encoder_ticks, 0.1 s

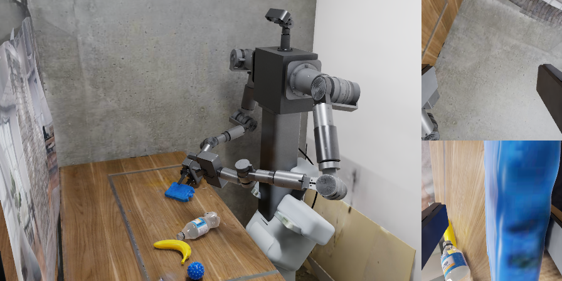R joints 97 -81 -110 -79 44 28 51, 462 -117 51, 71 49 -50, -41 -29 -86, 52. L joints -102 -56 144 -105 -143 11 1, 476 103 263, 46 -89 -3, 36 15 92, 59. Camera 996 1732 989, -33 -88 -34, -94 35 0
3147,1122,797,1148,2549,2365,2624,52,888,1411,3688,856,425,2168,2055,59

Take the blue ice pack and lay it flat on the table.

3147,1122,796,1148,2549,2365,2624,65,870,1428,3681,876,425,2208,2048,60
